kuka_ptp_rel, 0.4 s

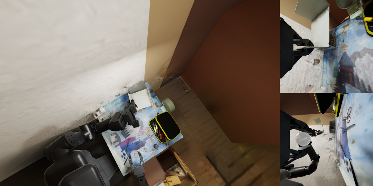R joints -23 -61 82 -102 146 44 -9, 273 -44 158, 32 95 0, -95 32 -1, 54. L joints -14 9 -12 -115 -115 -13 -101, 482 285 194, 40 53 -74, -91 33 -26, 3. Camera 371 19 1380, 17 23 -96, 81 -58 0

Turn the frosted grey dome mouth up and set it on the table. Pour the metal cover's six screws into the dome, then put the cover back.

R: PTP_REL {A1 6.16, A2 5.25, A3 1.01, A4 17.66, A5 1.68, A6 13.90, A7 -2.33}
R: GRIP(46.6)
L: PTP_REL {A1 -11.39, A2 0.91, A3 1.63, A4 22.60, A5 3.14, A6 5.58, A7 -1.29}
L: GRIP(0.0)
